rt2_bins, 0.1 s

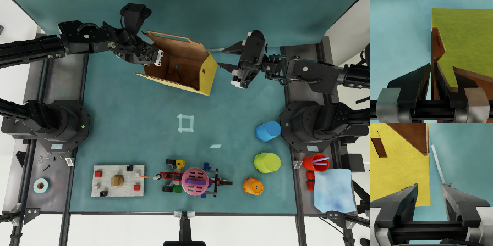R 181 -125 213, 45 72 -53, 89 -31 33, 33. L 202 119 162, 23 -32 -92, -33 -92 23, 2. Camera -152 -1 784, 21 0 -98, 0 -100 0

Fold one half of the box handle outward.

0 125 132 134 124 131 128 125 126 128 128 131 132 132 255
